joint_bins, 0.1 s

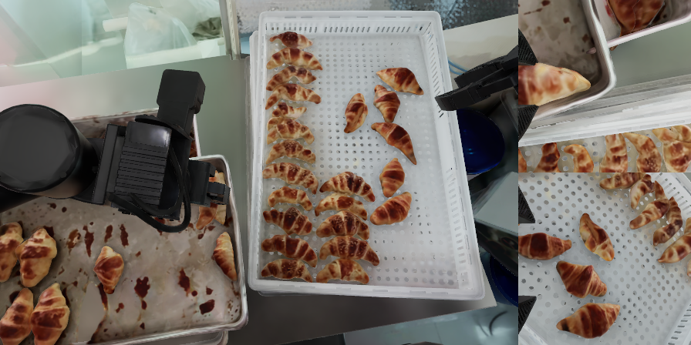R joints 52 -113 -57 -94 -83 59 34, 496 -331 358, 23 40 -89, 61 -77 -19, 63. L joints 69 127 72 -126 165 29 67, 361 102 329, 17 -14 -98, -26 -96 10, 33. Camera 165 36 921, 36 -3 -93, -10 -100 0

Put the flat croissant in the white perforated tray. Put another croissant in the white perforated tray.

128 128 128 128 128 128 128 157 132 144 130 136 129 116 125 75
